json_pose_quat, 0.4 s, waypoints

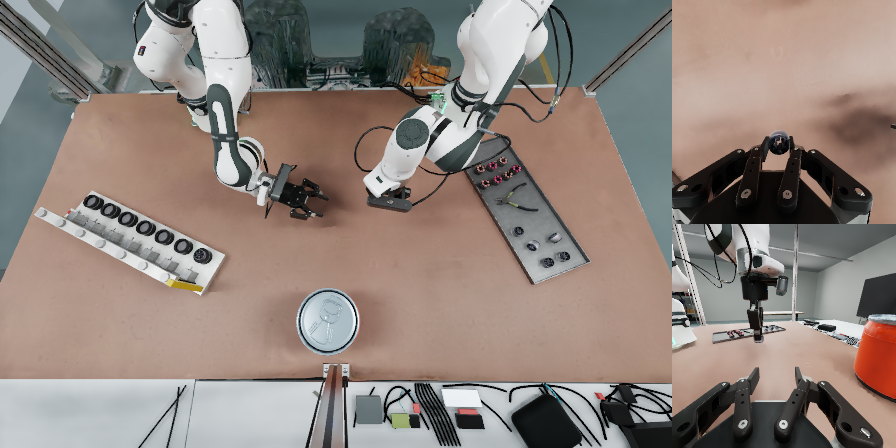R 471 -31 137, 29 94 -21, 96 -29 2, 62. L 449 171 140, -1 -2 -100, -18 -98 2, 36. Camera 818 25 943, -33 -2 -94, 0 100 -2
{"right": {"position": [0.471, -0.031, 0.137], "rotation": [0.369, -0.619, -0.468, -0.511], "gripper": 0.062}, "left": {"position": [0.449, 0.171, 0.140], "rotation": [0.012, 0.996, -0.092, -0.005], "gripper": 0.036}}

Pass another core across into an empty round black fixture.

{"right": {"position": [0.454, 0.049, 0.140], "rotation": [0.402, -0.597, -0.507, -0.474], "gripper": 0.061}, "left": {"position": [0.462, 0.099, 0.137], "rotation": [0.001, 0.997, -0.079, -0.001], "gripper": 0.000}}
